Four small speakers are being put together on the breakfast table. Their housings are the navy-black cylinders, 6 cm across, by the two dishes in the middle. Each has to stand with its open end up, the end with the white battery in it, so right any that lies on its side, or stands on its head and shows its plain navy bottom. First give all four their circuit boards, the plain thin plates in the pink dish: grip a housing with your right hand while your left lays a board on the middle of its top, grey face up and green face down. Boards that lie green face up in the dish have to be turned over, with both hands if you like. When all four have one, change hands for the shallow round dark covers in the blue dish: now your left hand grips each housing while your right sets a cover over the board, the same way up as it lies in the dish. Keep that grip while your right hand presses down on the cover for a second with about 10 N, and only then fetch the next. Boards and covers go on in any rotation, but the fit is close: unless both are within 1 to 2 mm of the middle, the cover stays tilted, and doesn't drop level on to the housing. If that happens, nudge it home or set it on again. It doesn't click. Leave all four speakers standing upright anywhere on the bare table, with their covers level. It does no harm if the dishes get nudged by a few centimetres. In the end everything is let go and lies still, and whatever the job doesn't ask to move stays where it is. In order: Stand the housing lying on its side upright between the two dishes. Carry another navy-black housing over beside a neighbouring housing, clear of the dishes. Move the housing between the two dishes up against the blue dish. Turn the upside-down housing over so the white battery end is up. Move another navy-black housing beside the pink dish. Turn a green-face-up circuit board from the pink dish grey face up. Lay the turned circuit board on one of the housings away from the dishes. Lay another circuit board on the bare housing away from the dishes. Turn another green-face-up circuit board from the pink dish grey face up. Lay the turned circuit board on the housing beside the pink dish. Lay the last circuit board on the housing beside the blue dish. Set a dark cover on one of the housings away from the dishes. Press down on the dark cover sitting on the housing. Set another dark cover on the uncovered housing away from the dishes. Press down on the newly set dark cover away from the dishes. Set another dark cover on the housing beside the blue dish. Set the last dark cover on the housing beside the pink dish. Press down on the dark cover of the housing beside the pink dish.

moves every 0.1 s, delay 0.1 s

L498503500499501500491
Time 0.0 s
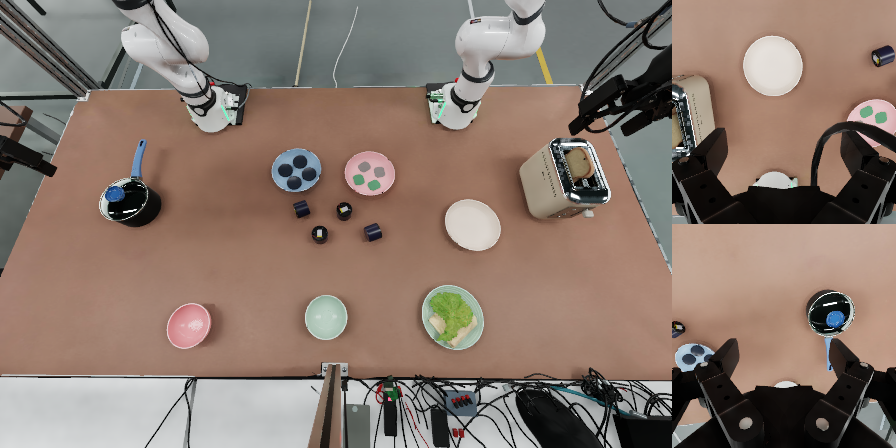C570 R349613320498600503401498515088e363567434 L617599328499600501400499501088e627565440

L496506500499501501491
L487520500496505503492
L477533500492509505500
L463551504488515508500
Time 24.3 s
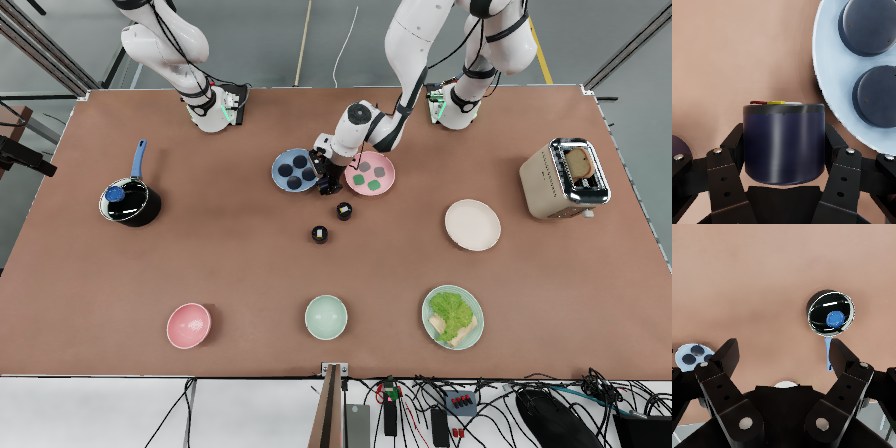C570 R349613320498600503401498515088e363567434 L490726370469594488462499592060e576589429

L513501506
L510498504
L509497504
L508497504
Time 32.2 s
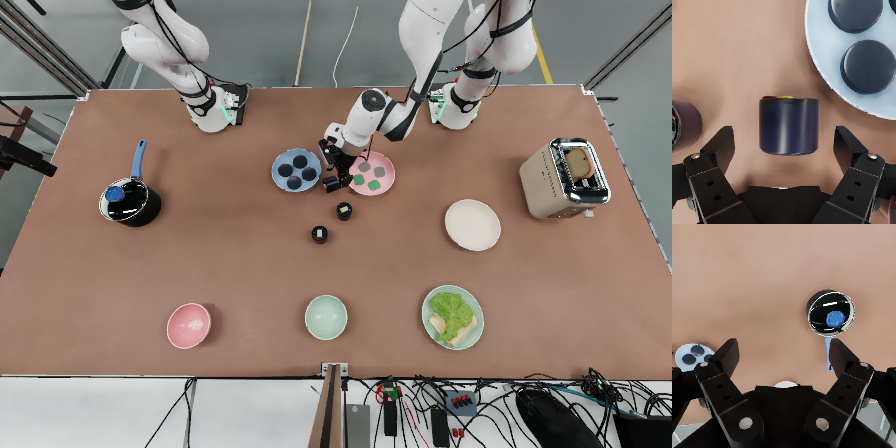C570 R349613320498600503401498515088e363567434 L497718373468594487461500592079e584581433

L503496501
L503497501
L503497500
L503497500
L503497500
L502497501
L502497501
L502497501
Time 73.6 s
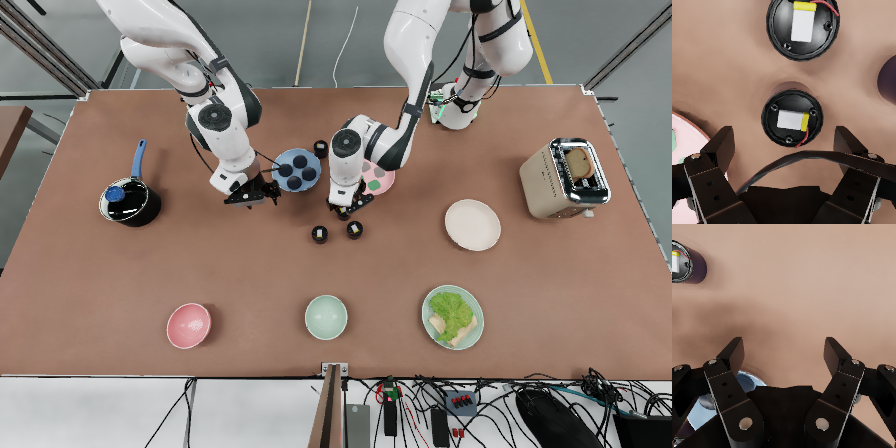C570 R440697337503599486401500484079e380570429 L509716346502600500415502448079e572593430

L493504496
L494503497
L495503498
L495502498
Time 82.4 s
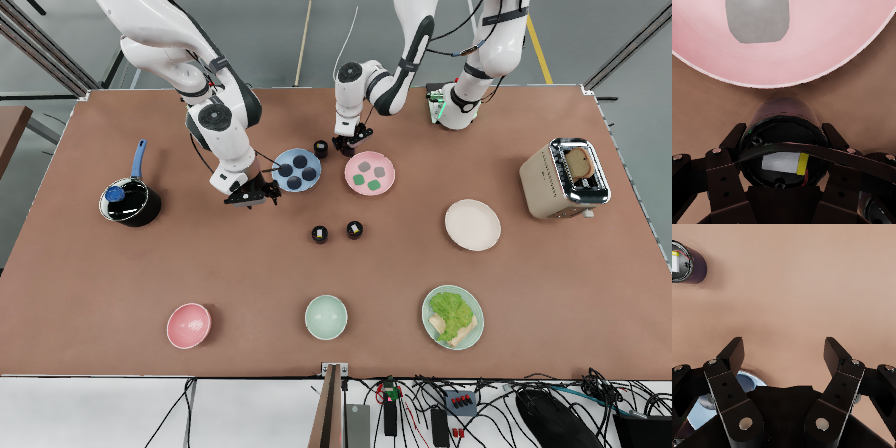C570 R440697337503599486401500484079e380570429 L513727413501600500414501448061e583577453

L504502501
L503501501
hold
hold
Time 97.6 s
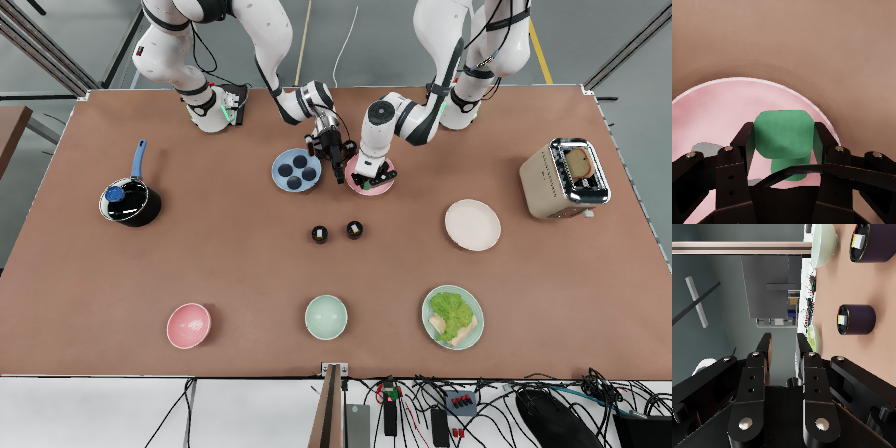C570 R504693358521500402500600500026e425593439 L526717366499600497407498463049e587577438

R503501499 L458440447502511497490
R505500500 L457443443501510497490
R510499506500496499500 L458453449499509498490
R500500500500500500500 L500500500500500500490
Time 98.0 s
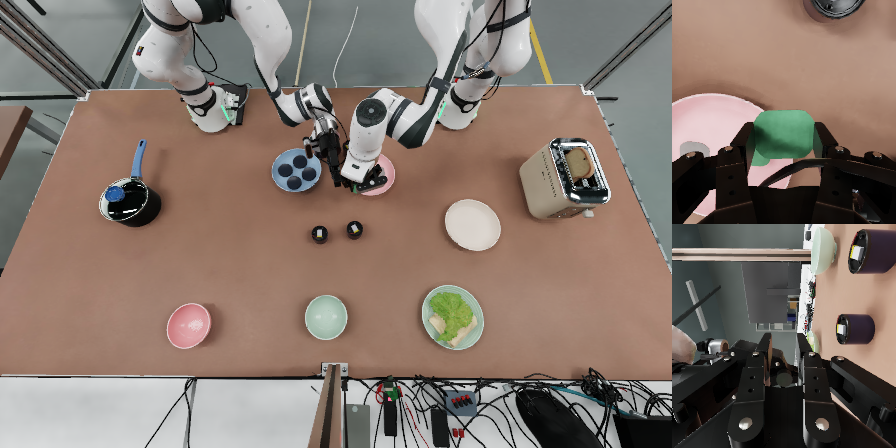C570 R502694355519500402499600500026e425593439 L520707359498600500405499469049e587578436

R500500500 L500500500
L502501504
L503500504
L502498504
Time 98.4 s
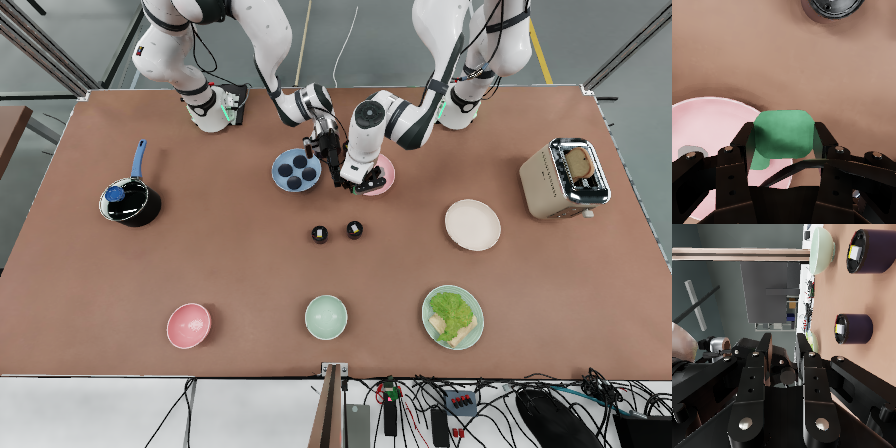C570 R502694355519500402499600500026e425593439 L520708358499600500405498470049e586579436

L502497503
L502497503
L502497503
L502497503
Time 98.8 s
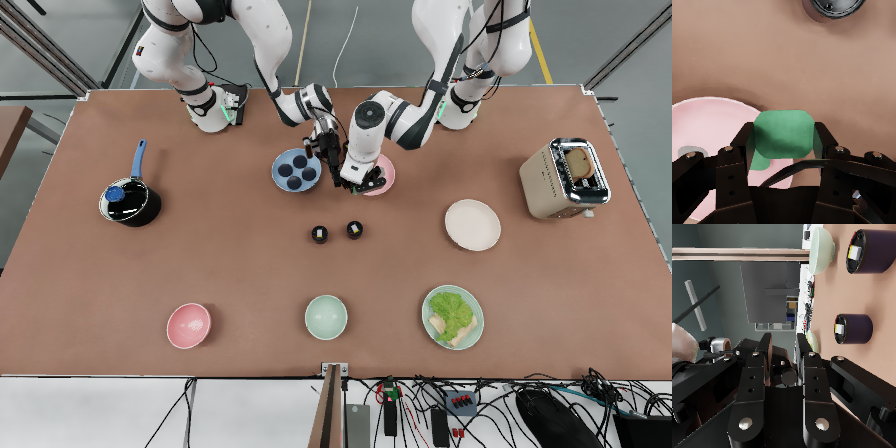C570 R502694355519500402499600500026e425593439 L520708358499600500405499470049e586579436

L502497503
L502496503
L502496503
L501496503
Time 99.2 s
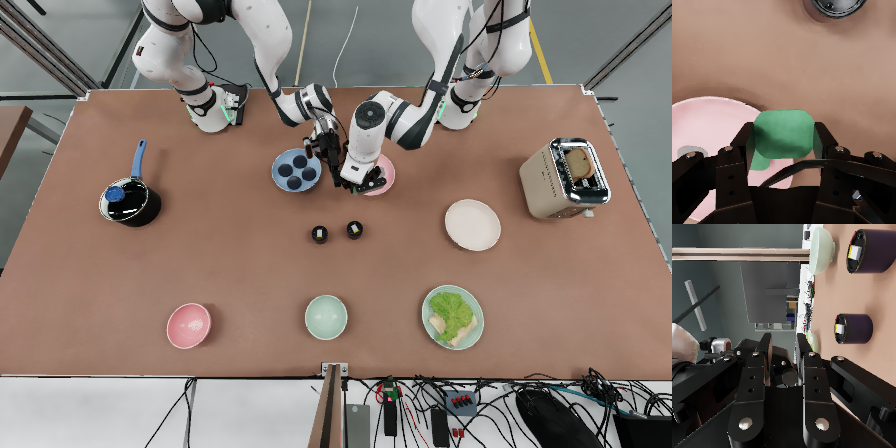C570 R502694355519500402499600500026e425593439 L520708358498600500405498469049e586579436

L501496503
L501496503
L501496503
L501496503
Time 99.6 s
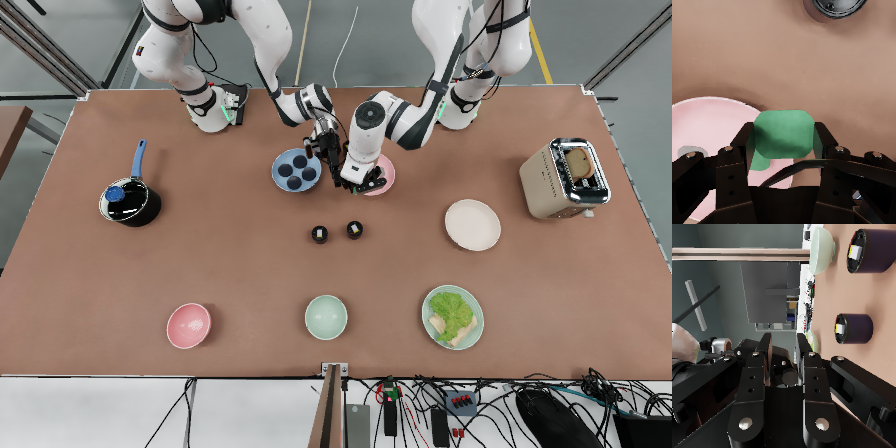C570 R502694355519500402499600500026e425594439 L520708358498600500405498469049e586579436

L501496503
L501496503
L501496503
L501496503
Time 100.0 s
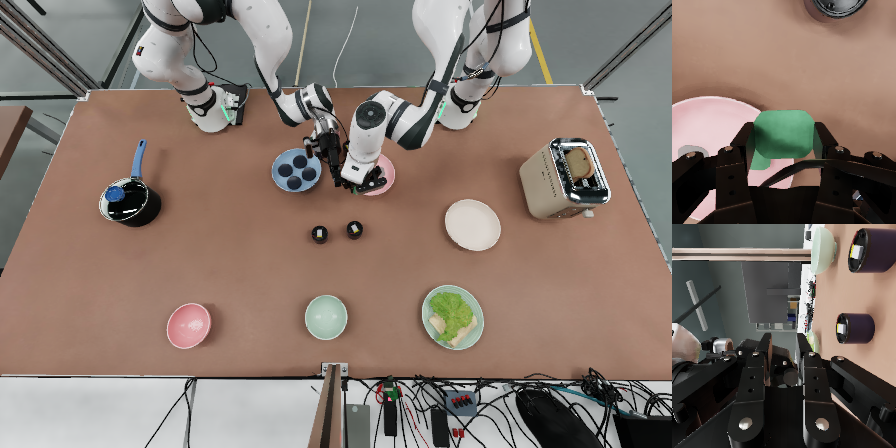C570 R502693355519500402500600500026e425594439 L520708359498600500405498469049e586578436

L500497502
R499502499 L500498502
R498502499 L499498501
R498502499 L499498501
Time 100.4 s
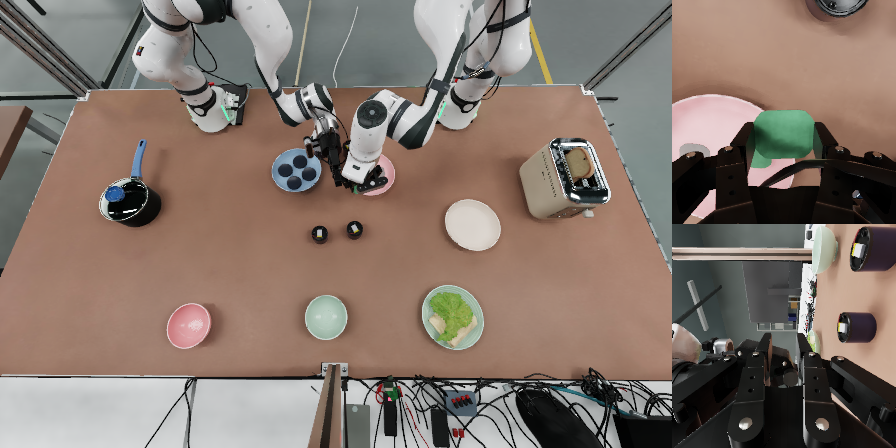C570 R503693356519499402500600499026e425594439 L520708359498600500405498469049e587578436

R498502499 L499499501
R499502501501499500500 L501499500
R500502502 L503499500
R502502505501497500500 L507498497
R503502507501495500500 L511497495500501499490
R503502508501495500500 L509491488
R501502507501496500500 L507485482500503499490
R499503506502496500500 L504478474500505498490
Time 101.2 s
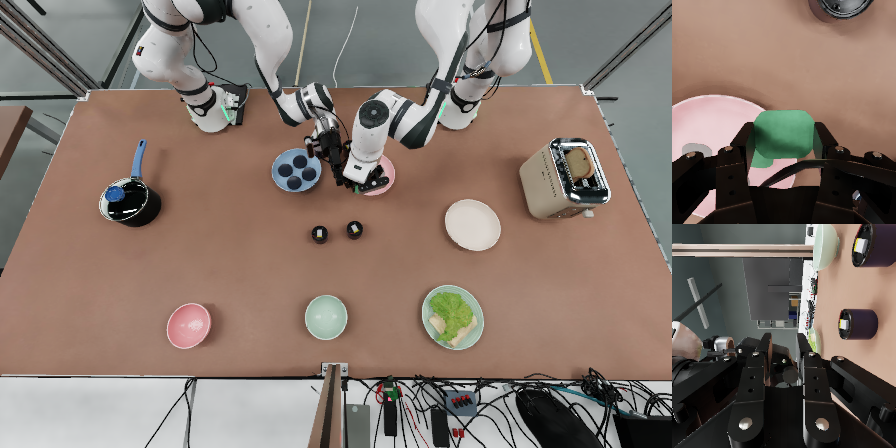C570 R504693356520499402500600499026e425594439 L521707358497600500405498468049e587577436

R499503505502497500500 L501471468500507497490
R498503505502497500500 L499470466500508496490
R498503505502497500500 L498471465500508495490
R498503505502497500500 L495479471499507495490
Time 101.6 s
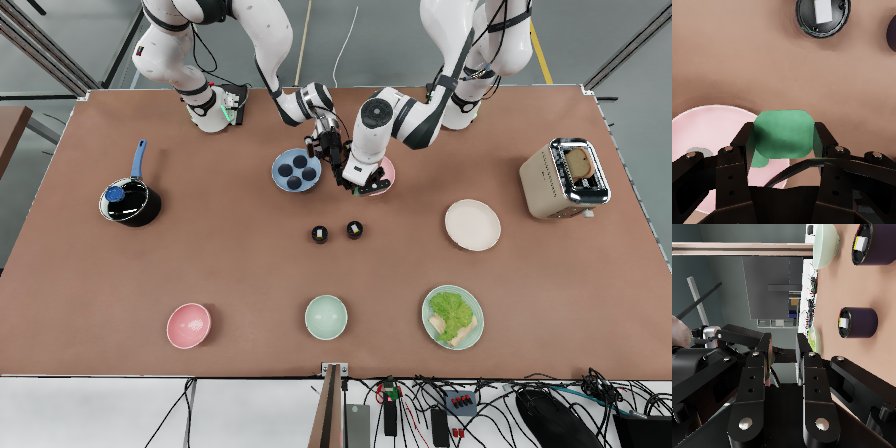C570 R504693356521499402500600499026e425594439 L520698352496600501404496473049e588577435

R498502505501497500500 L491488476499506494490
R498502505501497500500 L483496481499505494490
R498502504501497500500 L476502484498504494490
R500502504501497500500 L474505485498503494490
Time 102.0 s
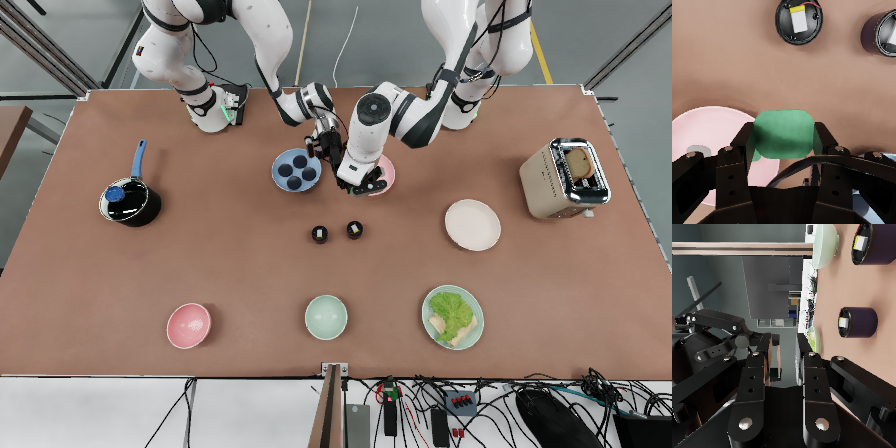C570 R504693356521499402500600499026e425594439 L515693350495600501403496475049e587578434

R502502504501497500500 L474507486499502494490
R502503504502497500500 L482508487499501494490
R502503504 L488507487499500495490
R502503504 L495507487499499495490
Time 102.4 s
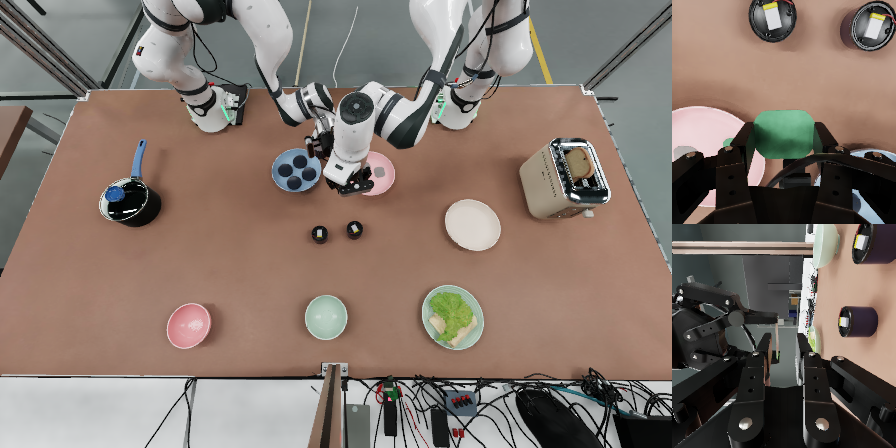C570 R504693357521499402500600499027e425594439 L508693349497600500402497478049e584581433

R502502503 L499506489500499495490
R501502503 L500506490500499496490
R500501502 L500505490500499496490
R500501502 L501506489500499496490
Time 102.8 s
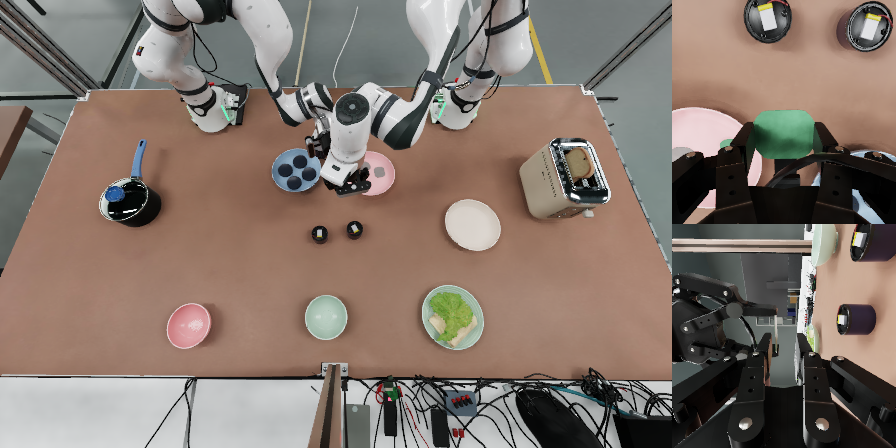C570 R505693357522500402499600500026e425594439 L508693349497600500402497478049e582582433

R499500502 L501506489500499496490
R499500502 L501506489500499496490
R499500502 L501506489500499496490
R499500502 L501506489500499496490
R499500502 L500505489499499496490
R499500502 L498503491
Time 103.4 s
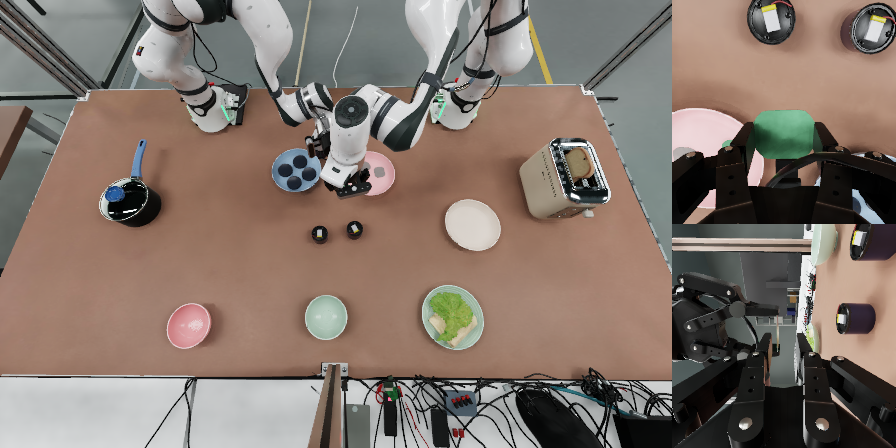C570 R505694357523500403499600500027e425594439 L508694347499600501403499477049e581583432

R498499501 L498501495
R497499501 L499498497
R497498500 L500497498
R496498500 L500496499
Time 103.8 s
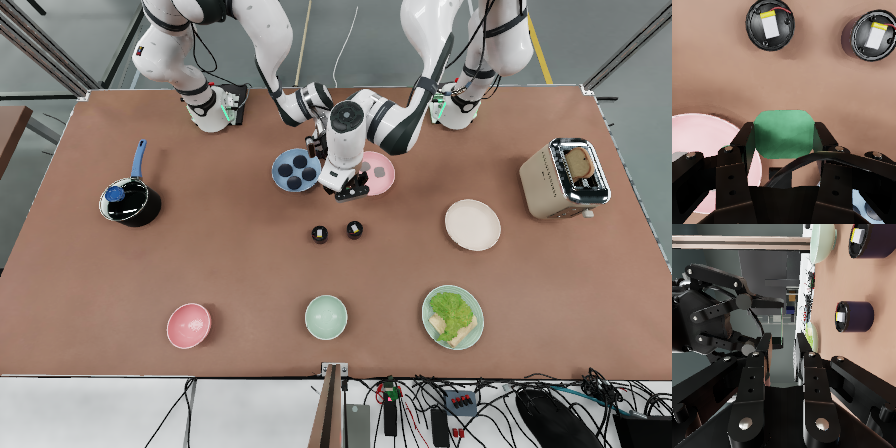C570 R506694357523501403499600501026e425593439 L508695346500600501403500477049e580584431

R496498500 L501496499
R496498500 L501497499
R496498500 L501497499
R496498500 L501497499
R496498500 L501497499
R497498500 L501497499
R498499500 L501497499
L501497499
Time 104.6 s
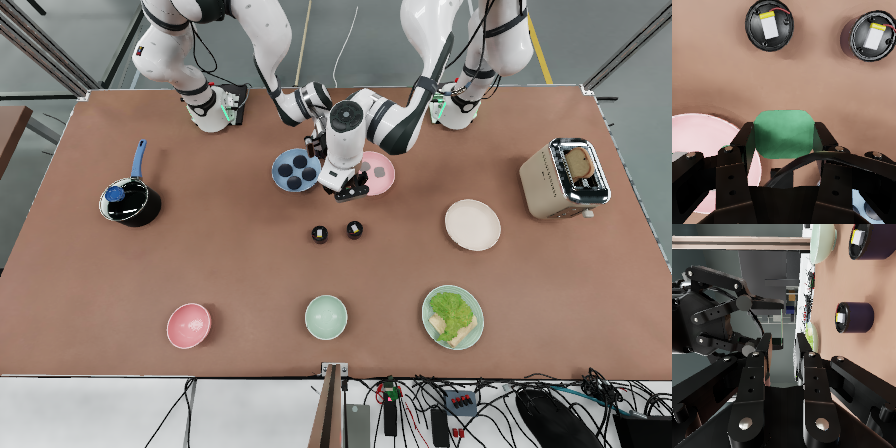C570 R505693357524501403499600501026e424593439 L508695346500600500403501477049e580584431

L501498500
hold
hold
hold
hold
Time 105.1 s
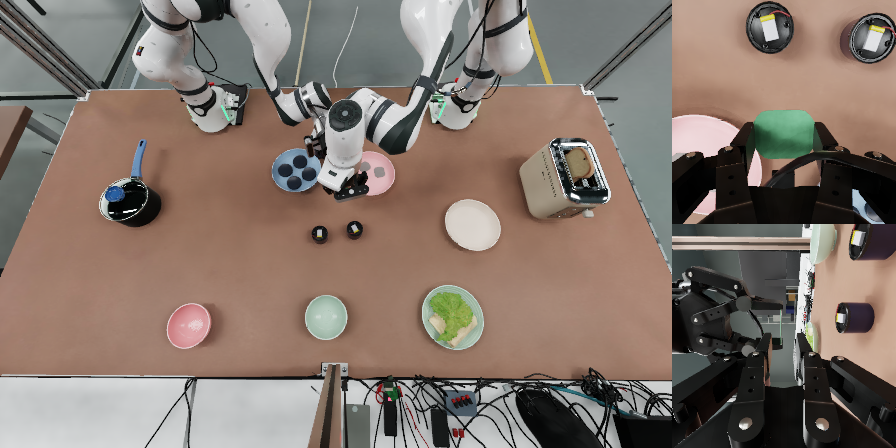C570 R505693357524501403500600501026e424593439 L508694346501600500403501477049e580584431

hold
hold
hold
hold
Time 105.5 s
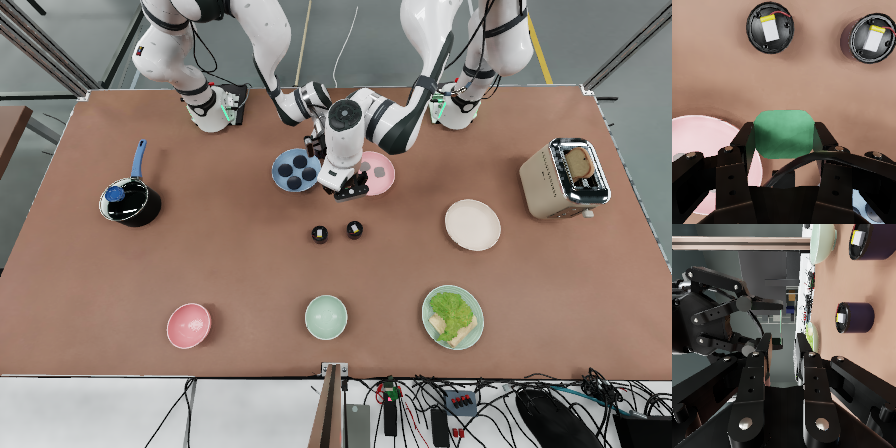C570 R505693357524501403500600501027e424593439 L508694346501600500403501477049e580584431

hold
hold
hold
hold
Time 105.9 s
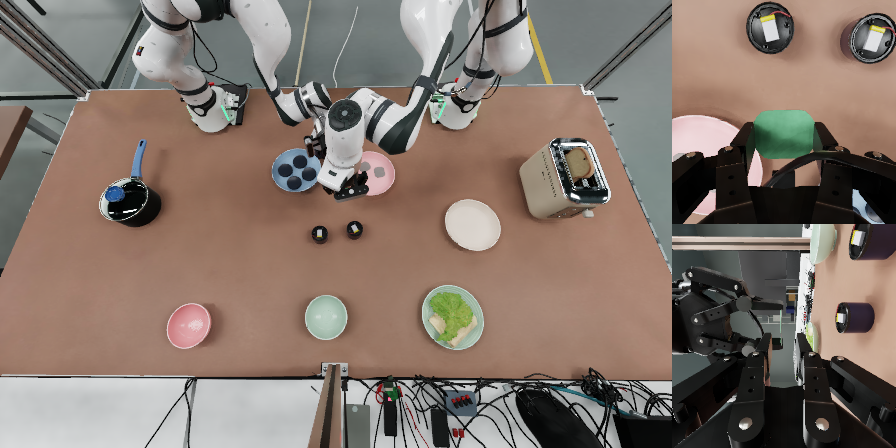C570 R505693357524501403500600501027e424593439 L508694346501600500403501477049e580584431

hold
R501500500e502502500
R501499501499501499500e502502501
R502499501e503503501
R502499501e503503501
R502499501
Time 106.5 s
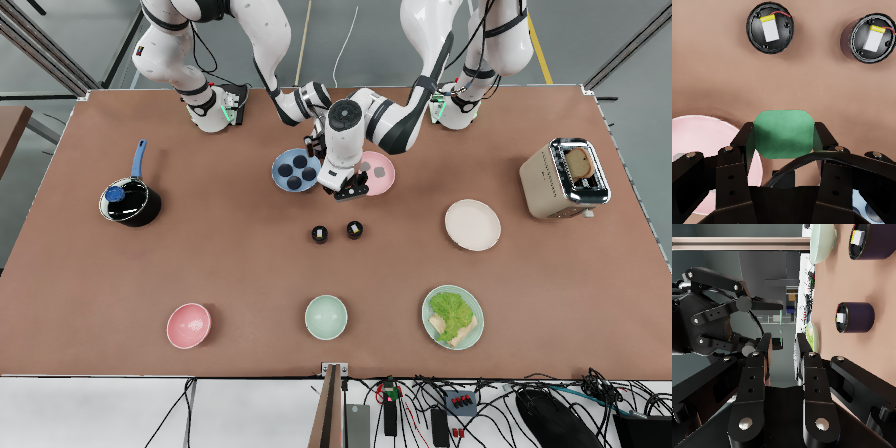C570 R505693357524501403500600501027e424593439 L508694346501600500403501477049e580584431

R502499501
hold
hold
hold
hold
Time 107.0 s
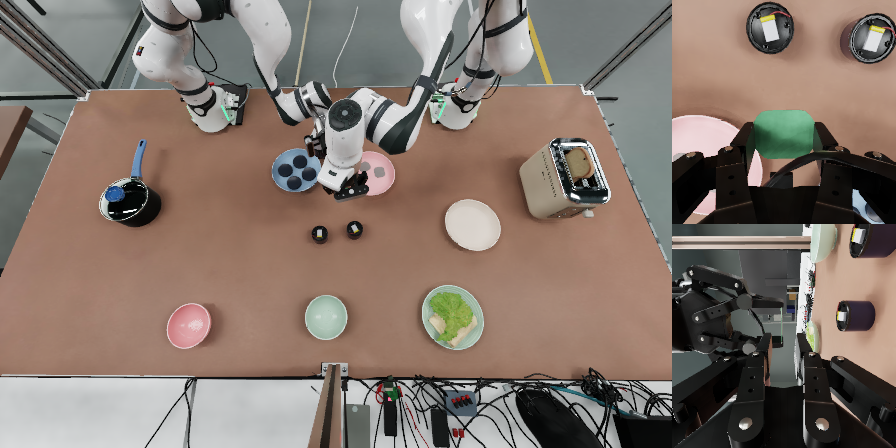C570 R505693358524500403500600500027e424593439 L508694346501600500403501477049e580584431

hold
R499502499
R499503499
R498502499
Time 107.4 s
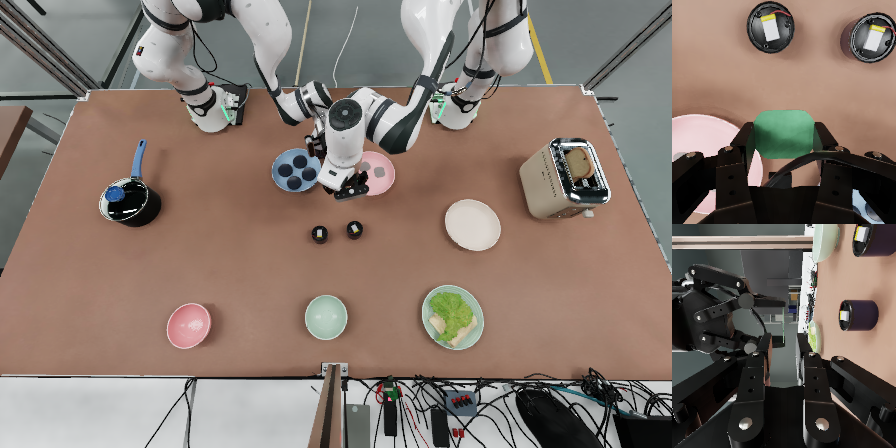C570 R506693358524500403501600500027e425593439 L508694346501600500403501477049e580584431

R498502499
R498501500
R498501500
R498501500
R498501500
R498501500
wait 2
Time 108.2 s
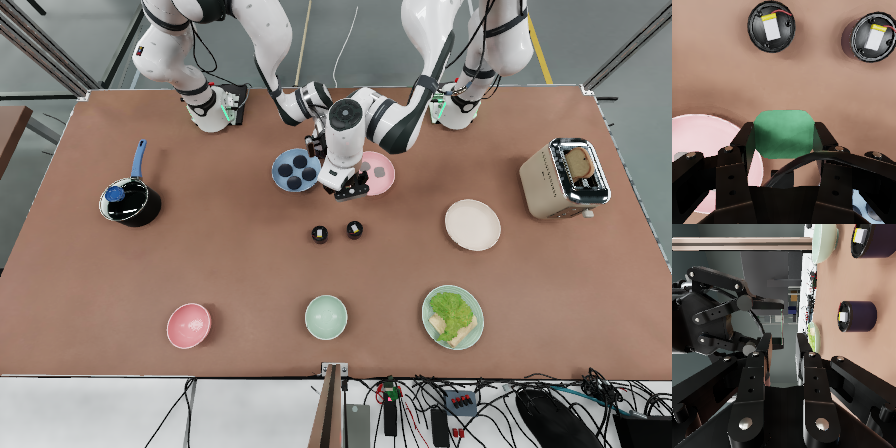C570 R505693358523500403501600500027e425593439 L508694346501600500403501477049e580584431

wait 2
Le500500499
L500502498e500500499
L500502498e500501499
L500502498e500501499
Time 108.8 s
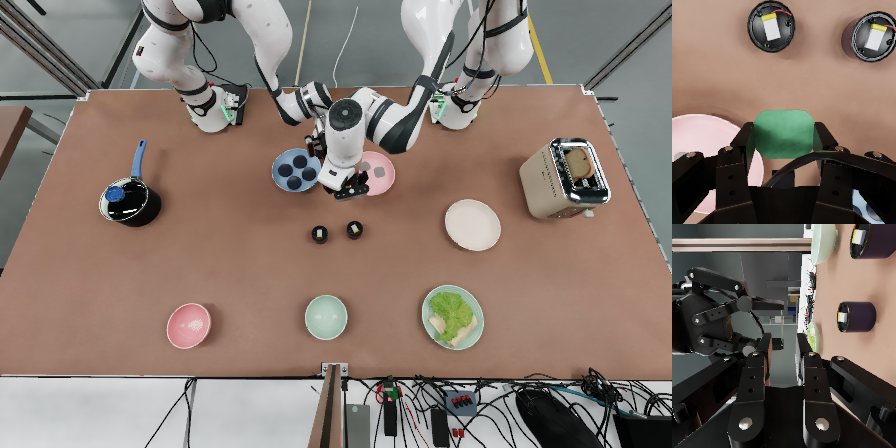C570 R505693358523500403501600500027e425593439 L508694346501600500403501477049e580584431

L500502498
L500502498
L499501498
L499501498
L499501498
L499501498
L499501498
L499501498
L499501498
L499501499
L499501499
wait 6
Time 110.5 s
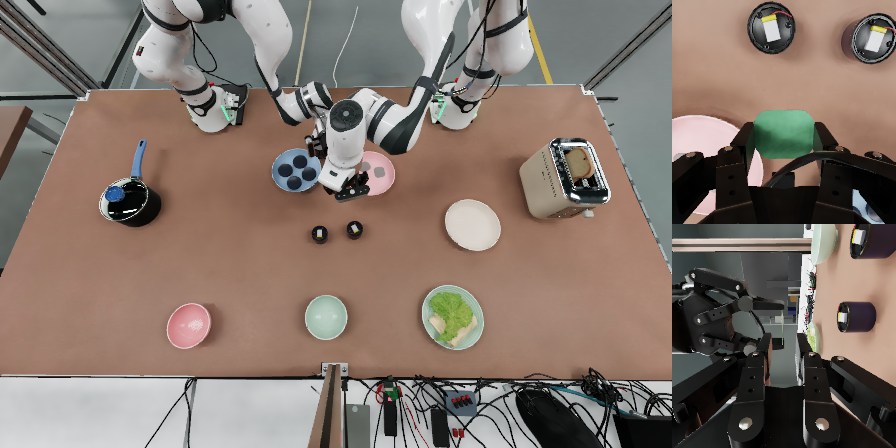C570 R505693357523500403501600500027e425593439 L508695346501600500403501477049e580584431

hold
R500500499
R501500498
R502500494
R502500491
R503500487
R504501485
R506502484
R507503483
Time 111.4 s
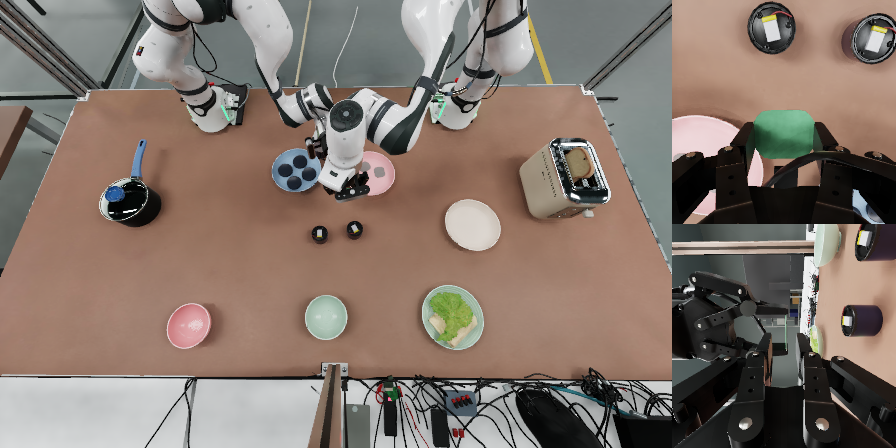C570 R505692354521498402502600499027e425594438 L508695346501600500403501477049e580584431

R508504482501498502500
R508503482501497502500
R509503482501497502500
R510503482501497502500
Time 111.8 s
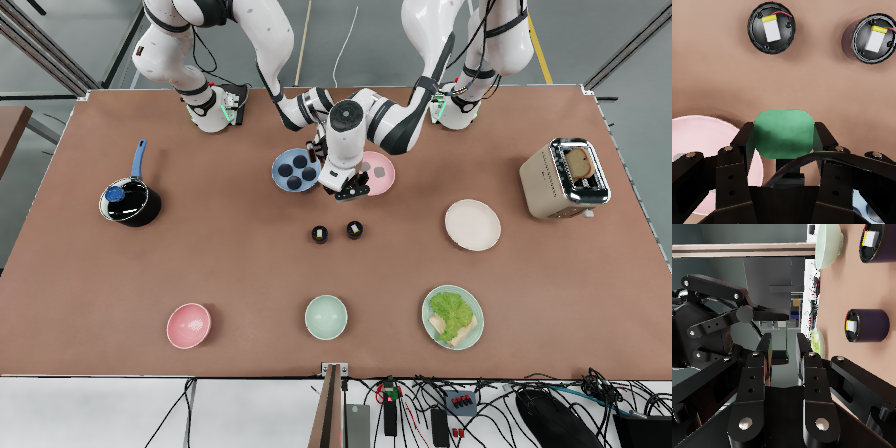C570 R506692350520498402502600499027e426595437 L508695346501600500403501477049e580584431

R510503484501497502500
R509503486501496502500
R508504490501496502500
R507504493502496502500
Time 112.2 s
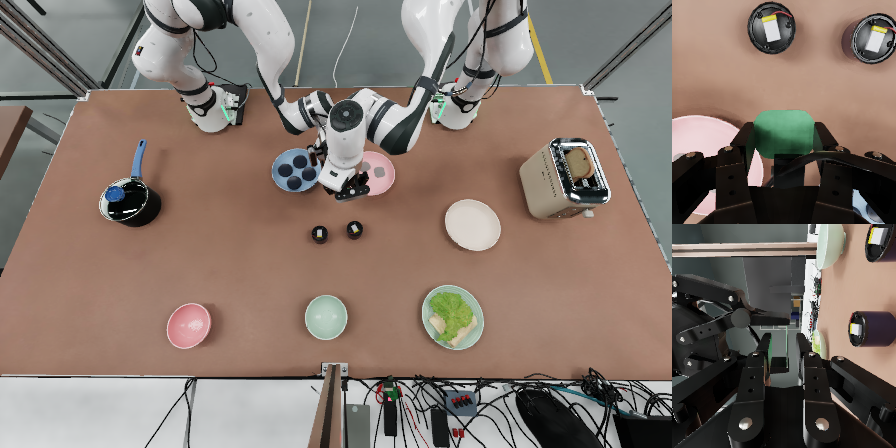C570 R507692346520498402502600498027e426596436 L508695346501600500403501477049e580584431

R506503496502497502500
R506502497501497502500
R506502497501497502500
R505502497501497501500
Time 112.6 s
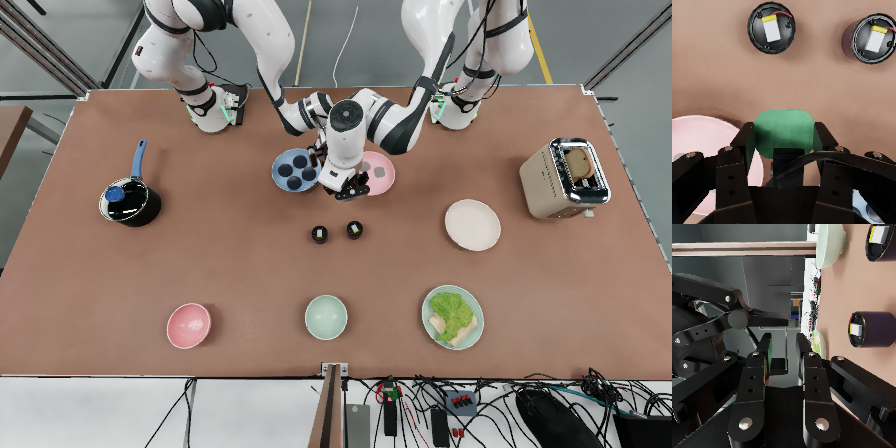C570 R507692346520498402501600499027e426596436 L508695346501600500403501477049e580584431

R505503497501497501500
R505503497501497501500
R505503497501497501474
R505502497501497501474
R505502497501497501475
R504502497501497501492
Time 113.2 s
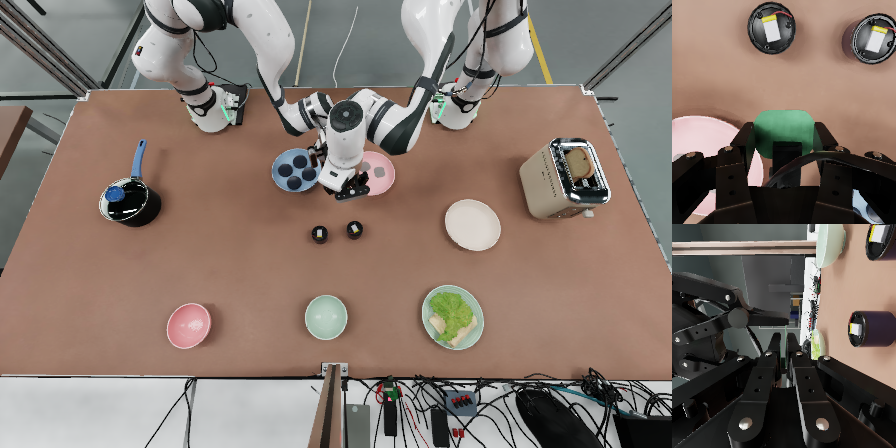C570 R507693346521499402501600499003e426596435 L508695346501600500403501477049e580584431

R505499498
R505499498
R505499498
R505499498
R505499498
R504499498
R504500499
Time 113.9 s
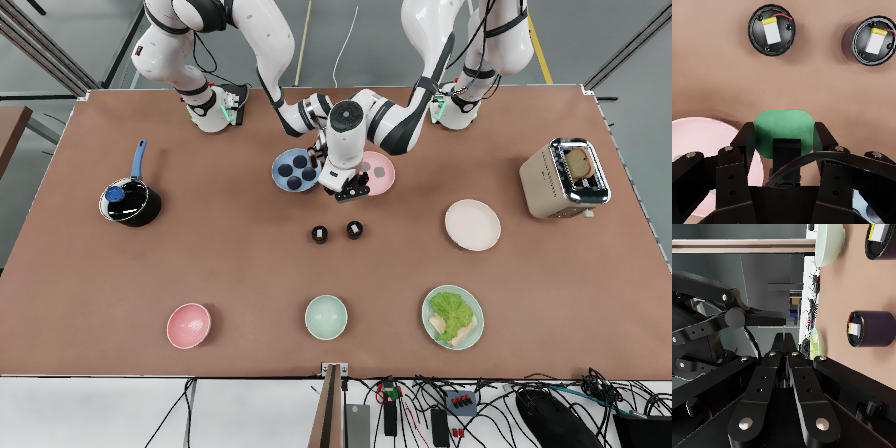C570 R508693345522499402501600499003e426597435 L509695345501600499403501477049e580584431

R502500500 L498500502
R502499501 L497500503
R502499501 L497499503
R502499501 L497499503
R502499501 L497499503
R502499501 L497499503
R502499501 L497499503
R502499501 L497499503
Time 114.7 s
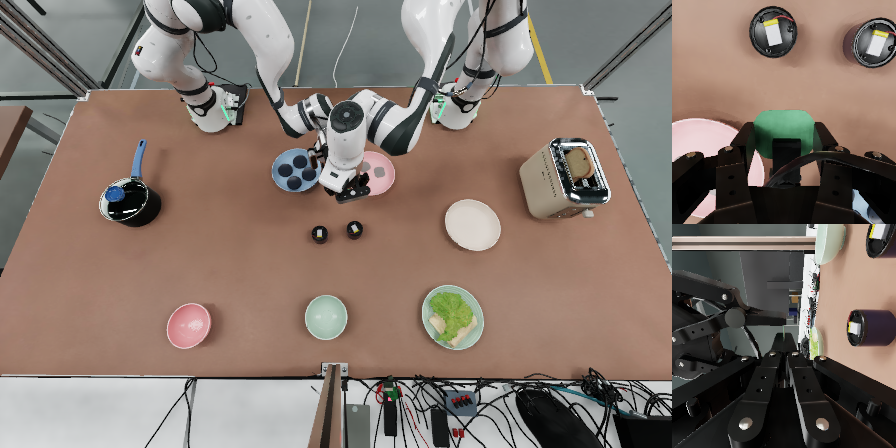C570 R508693345523499403500600499003e426597435 L509695345501600499403501477049e580584431

R502499501 L497499503
R501498501 L497499503
R501498501 L497499503
R501498501 L497499503
R501498500 L497498502
R501498500 L497498502501500501526
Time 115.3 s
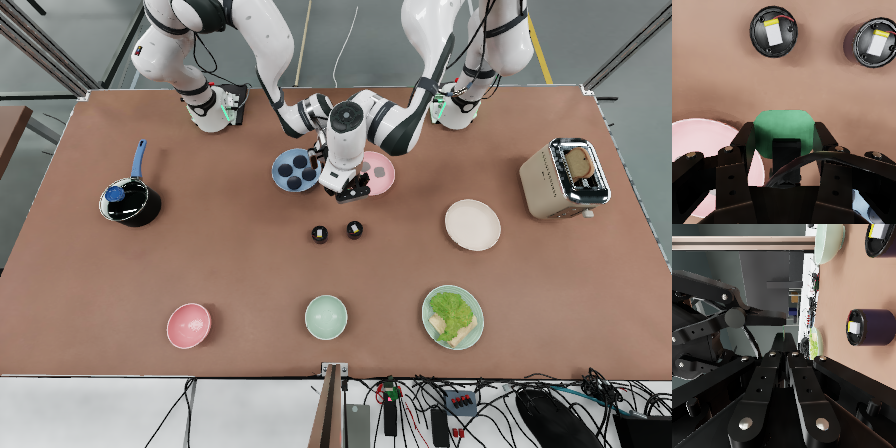C570 R508693345523499403500600499003e426596434 L509695345502600499403501477049e580584431

R501498500 L497498502501500501526
R501498500 L497498502501500501526
L499498500501500501516
R496500500 L503498497
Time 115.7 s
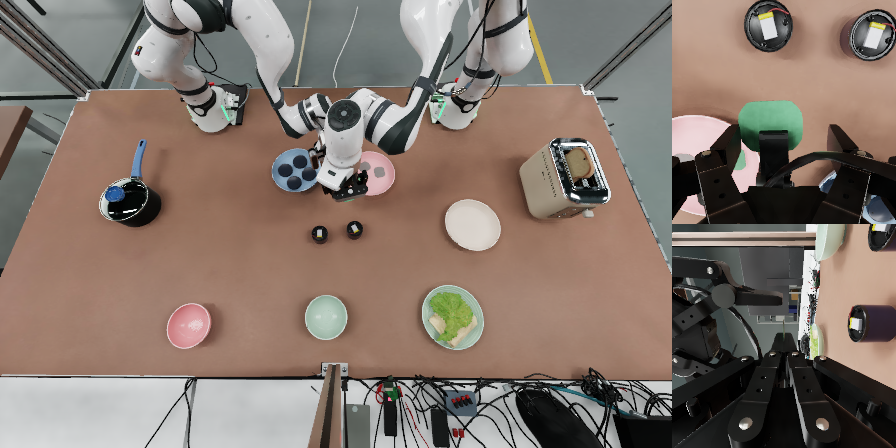C570 R510693345524499403501600500003e426596434 L506695347501600500402501478075e580584431

R494500501 L506499495
R494501501 L507500495
R494501501 L507500495
R494501501 L507500495
R494501501 L507500495
R494501501 L507500495
R494501501 L507500496
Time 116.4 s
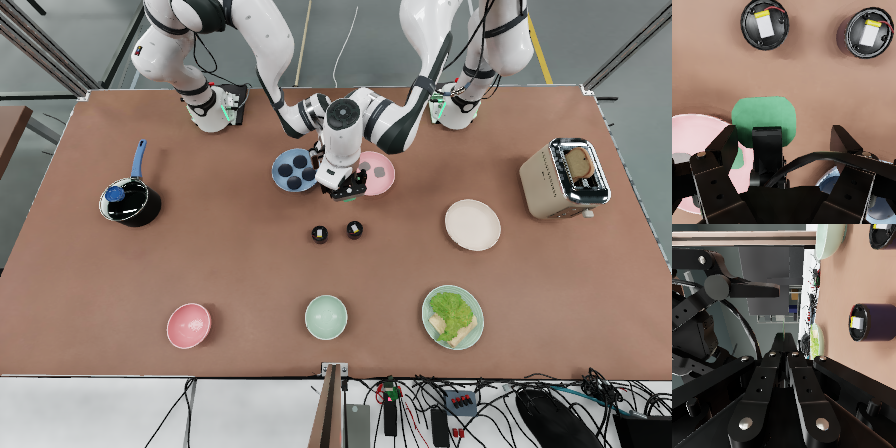C570 R510693345524499403501600500003e426596434 L507695346501600500402501478074e580584431

R494501501 L505500497
R494501501 L503500499
R495500501501501496498
R496499501502501492498
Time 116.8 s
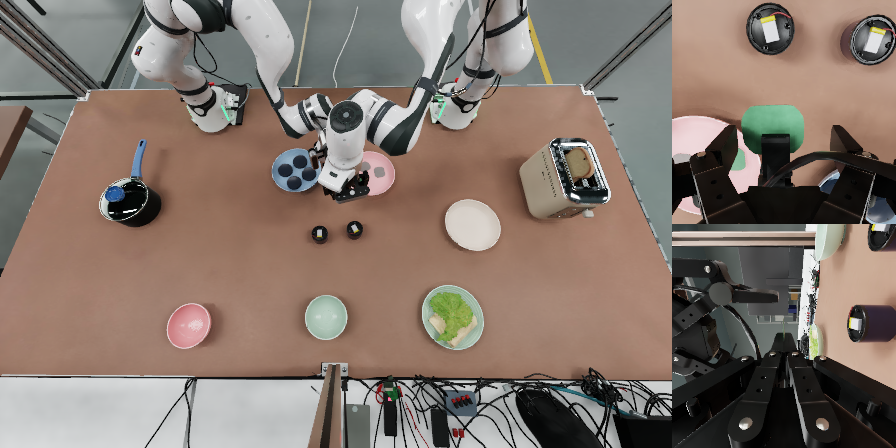C570 R509693345524500403500600500003e426596434 L508695345501600500403501477074e580584431

R497498500506501474498
R497498501510501457498 L501501501
R497498500514501441498 L502502500
R497498500516501432498 L503503499
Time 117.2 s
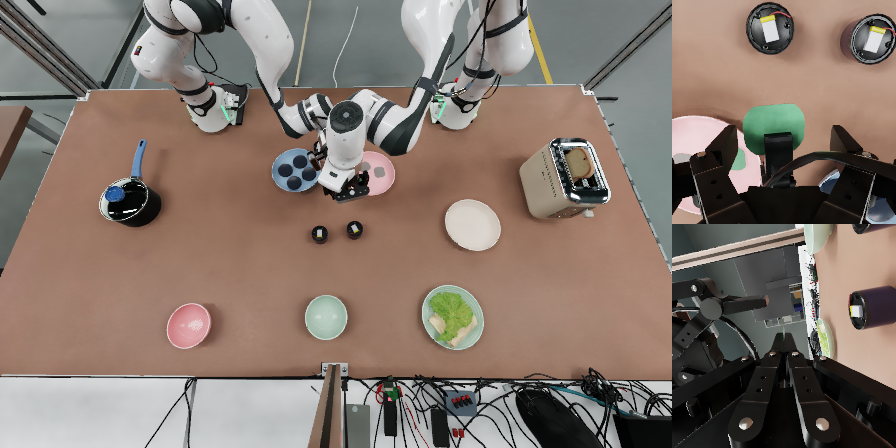C570 R509694345524500403534594509003e426596433 L508695346501600500403501477074e580584431

R498497500516501427498 L503504498
R498497500516500425498 L504504498
R499497501516500425498 L503504498
R500497501516499424498 L503505499
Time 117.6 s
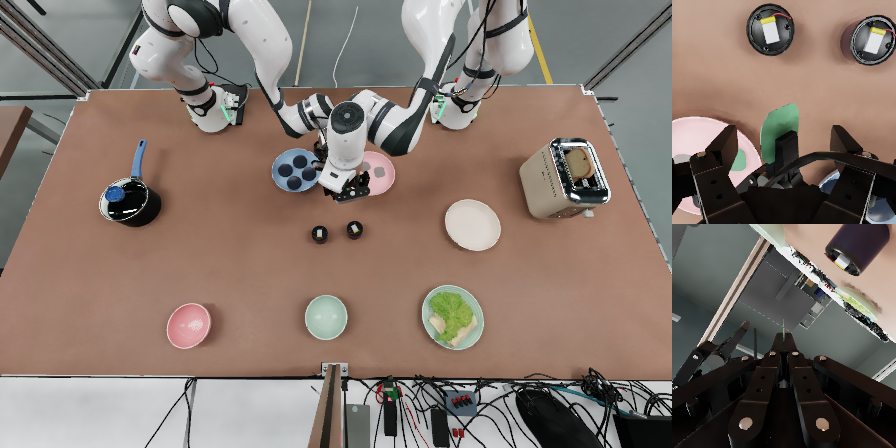C570 R508694345522501402588543520003e424596430 L508695345500600500403500477074e580584431

R501497501515499424498 L502505500
R502497500515499424498 L502504500
R502497500515499424498 L501504500
R502498500515498424498 L501504500
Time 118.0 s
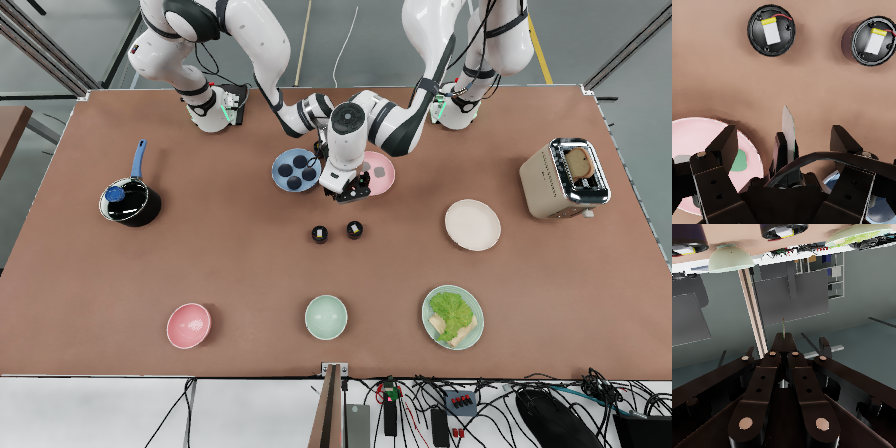C570 R508693345521501402591465519003e423596427 L508695345500600501403501477074e580584430

R502499500515499424498 L501504500
R502500500515499424498 L501504500
R502501500514499430498 L501504500
R502502500513499436498 L501504500
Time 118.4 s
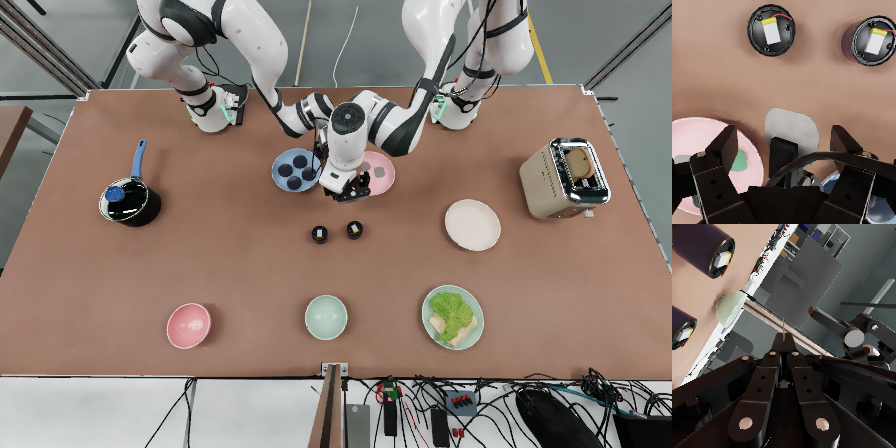C570 R507692345521501402540409508003e421596425 L509695345500600501403501477074e580584430

R502503500509499455498 L501503499
R503503500505499470498 L500502499
R503503500501499484498 L499502498
R503504500500498490498 L499501498
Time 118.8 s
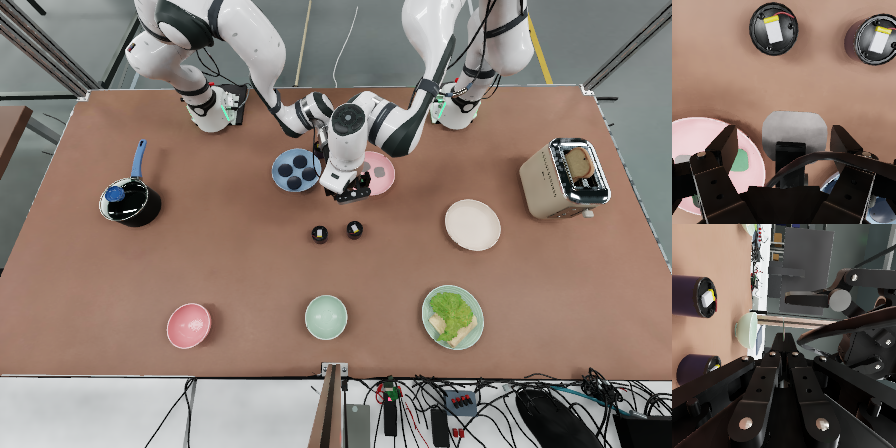C570 R507692345521501402505400500003e420596423 L509696345501600501403501477074e580585430

R503504500499498494498 L499501498
R503505500499499495498 L499500498
R503505500499499496498 L499500498
R503505500499499496498 L499500498
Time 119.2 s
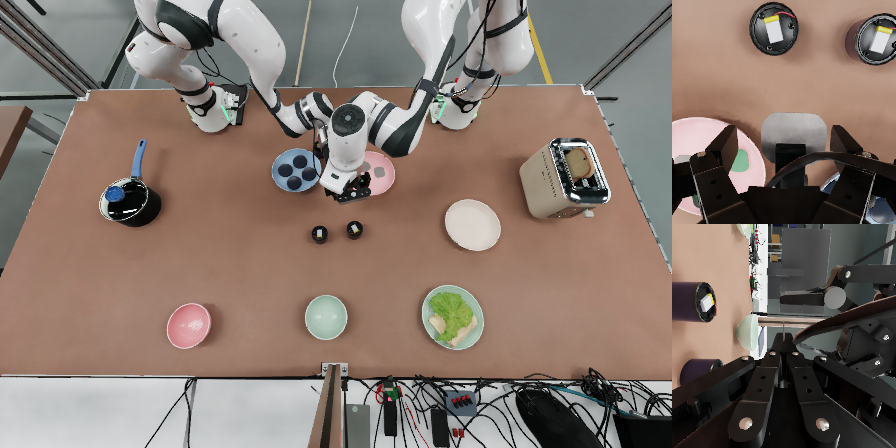C570 R508692345522501402503400499003e420596423 L509696345501600501403501477074e580585430

R503505500499499496498 L499500498
R502505499499499496498 L499500498
R502505499499499496498
R502505499499499496498
R503505500499499496498
R503505500499499496498
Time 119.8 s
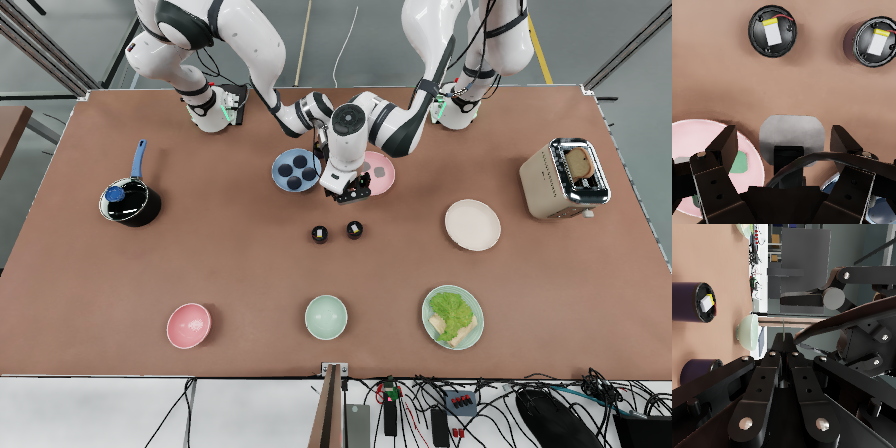C570 R508692345522501402502400500003e420596423 L509696345501600500403501477074e580585430

R502505500499499497498
R502504500
R502504499
R502503499
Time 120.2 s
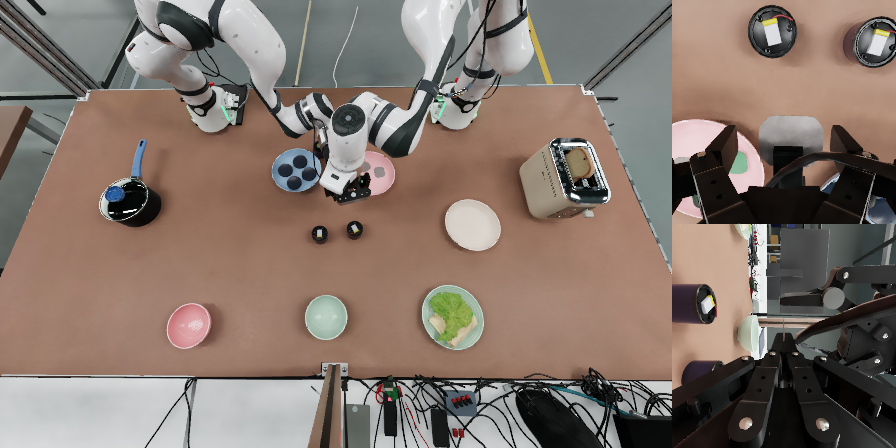C570 R508692345522501402501400500003e420596423 L509696345501600500403501477074e580585430

R502503499
R502504500
R502504500
R502504500
R502504500
R503504500
R502504500
R502503499
R502501499
